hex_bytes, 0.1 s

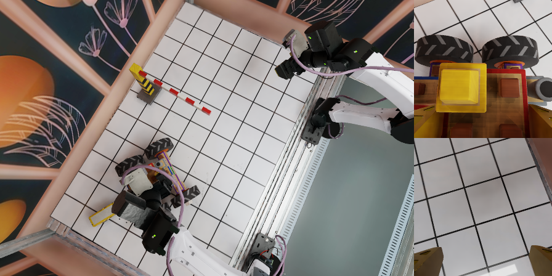R 284 742 419, -41 82 39, 69 1 72, 75. L -187 736 6, -27 76 59, 86 -10 51, 63. Camera 924, 0 98 18, 100 0 0

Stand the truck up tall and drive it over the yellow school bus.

8008008008008008003128048037FC7F67F97FA745
